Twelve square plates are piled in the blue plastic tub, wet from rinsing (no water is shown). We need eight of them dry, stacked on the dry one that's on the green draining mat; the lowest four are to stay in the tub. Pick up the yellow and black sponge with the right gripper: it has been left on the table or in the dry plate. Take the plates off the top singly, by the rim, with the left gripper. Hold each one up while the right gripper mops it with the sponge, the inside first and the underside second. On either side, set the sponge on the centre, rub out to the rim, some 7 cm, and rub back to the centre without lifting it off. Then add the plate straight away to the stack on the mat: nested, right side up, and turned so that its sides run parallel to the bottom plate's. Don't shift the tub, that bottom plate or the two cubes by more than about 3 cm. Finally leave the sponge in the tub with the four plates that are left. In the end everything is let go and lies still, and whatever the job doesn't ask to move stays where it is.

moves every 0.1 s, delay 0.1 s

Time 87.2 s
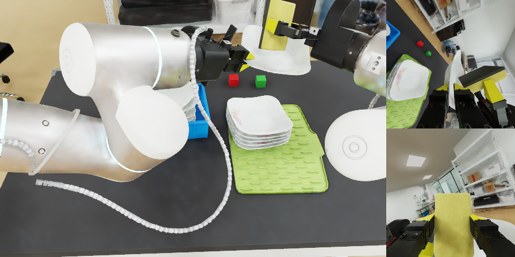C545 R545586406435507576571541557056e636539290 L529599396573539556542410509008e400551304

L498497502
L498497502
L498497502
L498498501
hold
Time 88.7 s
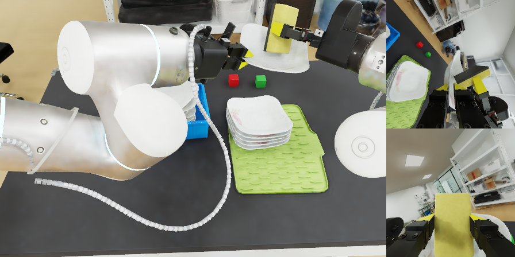C545 R551590412433508574568546557056e644546292 L529598396573539557542410508008e399551304

R528486515
R525486513
R523492513
R507504504499501502490
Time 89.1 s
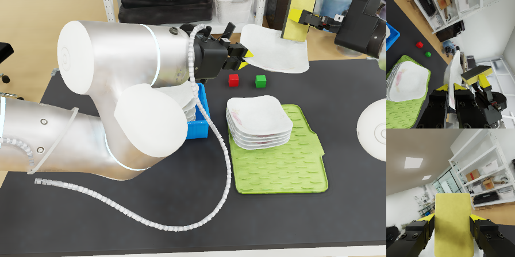C545 R560586417433508574568547557056e650550290 L529598396573539557542410508008e399551304

R493510496498501503490
R477515488
R472518485499498501490
R470515484
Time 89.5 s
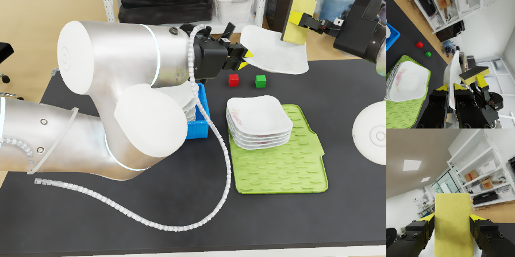C545 R557589415434507575567550555056e649550291 L529598396573539557542410509008e399551304

R472511484498499501490
R471504482
R471502481
R490491485499499498490 L500499501498500498492
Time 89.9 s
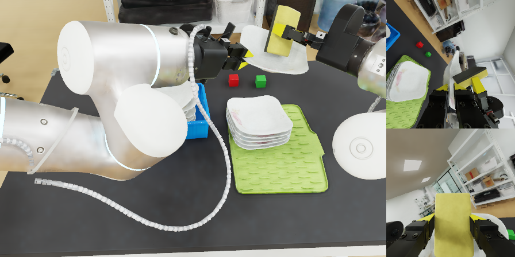C545 R548592410434507575566552554056e643546293 L529598396573539557542410509008e399551304

R509479488500501497490 L500499501495500496492
R516477494501503498490 L499499502495500497492
R519484493499502497490 L499500502493500495492
R527489490498502496490 L499499501490499493492
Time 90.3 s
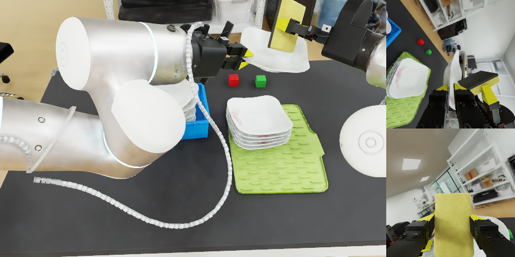C545 R550586406435510576569550552056e642540286 L529598396574539554538409514008e398552304

R535485490498504496490 L498499502489499492492
R535490489496504496490 L499499501489500492492
R534491488496503495490 L499500500488500491492
R531494490497503495490 L498500501490499492492
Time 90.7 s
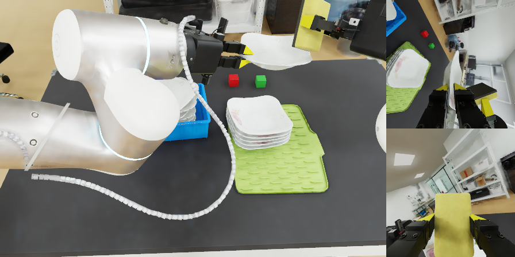C545 R565584401440520577575548546056e647533272 L529598397579539548526409531008e393555305

R526505489497504495490 L499500501488500491492
R522518487495504493490 L500501500484500490492
R512529486494503492490 L498500502484499489492
R503530488495504493490 L498498502486499489492
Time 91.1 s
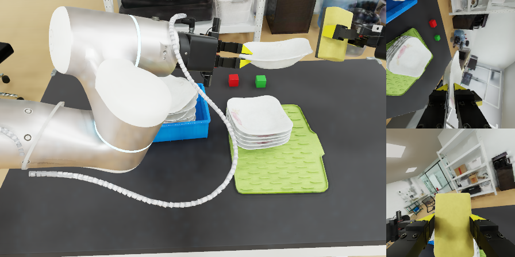C545 R573588397445528579580544540056e647527264 L529599397583537542516413547008e390559306

R498525491497502494490 L499499501491500493492
R495525489498501493490 L500501499490500493492
R497530486498503493490 L501501499486500490492
R495525487497502495490 L501501500490500493492
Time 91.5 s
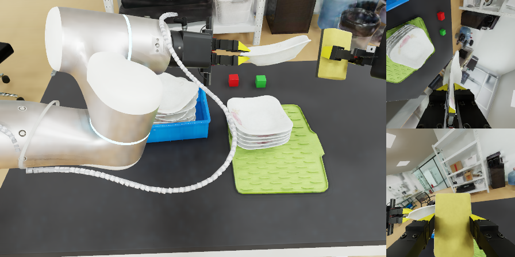C545 R574598393452535580585539534056e638523265 L528598397587534537505420560008e387563307

R485523491498501494490 L500502500490500493492
R479524494499502493490 L502501499487501491492
R478523494498501493490 L501502500490500492492
R474519498500501494490 L500502501490500493492
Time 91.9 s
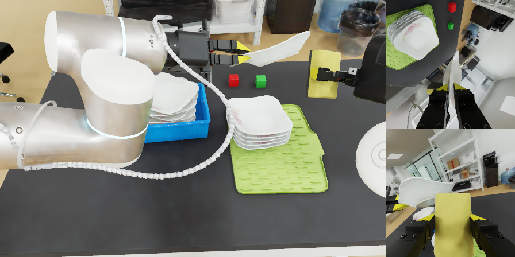C545 R567609390458542580590533530056e622519271 L528599398590529532496431573008e384567308

R471517502502502494490 L502502498487500491492
R471518501501500494490 L500501500490500493492
R475507508501500495490 L501501499493500494492
R477497515503501496490 L501501499494500495492
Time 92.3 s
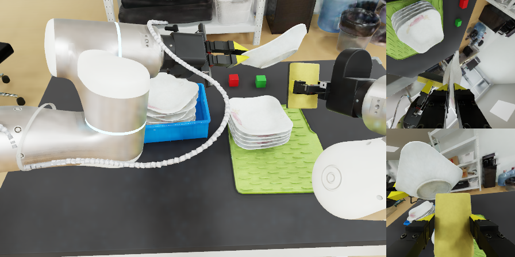C545 R559614391463543582592527528056e606519277 L527599398593524529490443581008e382571309

R495494521503499496490 L502501497496501497492
R517498523502497497490 L502501498
R523501516 L502501498
R526502516500500501490 L502501498
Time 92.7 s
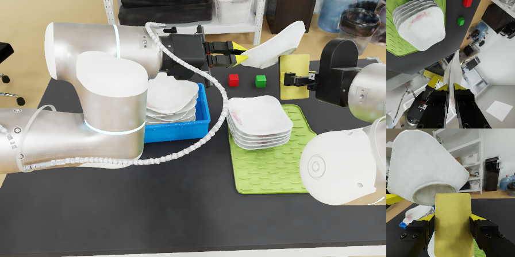C545 R560613398463542583593522530056e605521279 L527599398593523528489445583008e381573309

R523500520501497500490 L502500499
R522500516 L502500499
R516496518500500501490
R507490524500498499490
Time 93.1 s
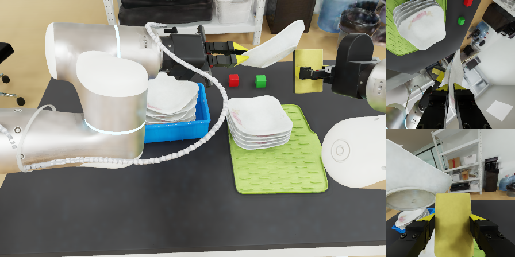C545 R566613404460542582592522533056e615524282 L528599397593523527489446583008e381573309

R511488526501498499490
R510488524
R505496507
R497501491e502500499
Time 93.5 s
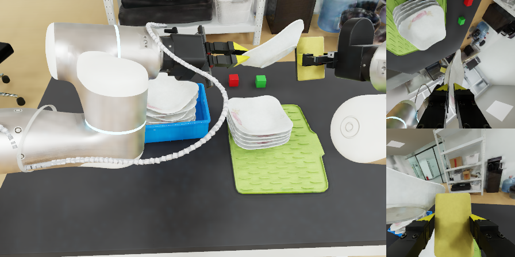C545 R569610412459542581591521536056e619525283 L528599397593523527489446583008e381573309

R490508479
R485506475
R478504477501497500490
R470501481501496499490
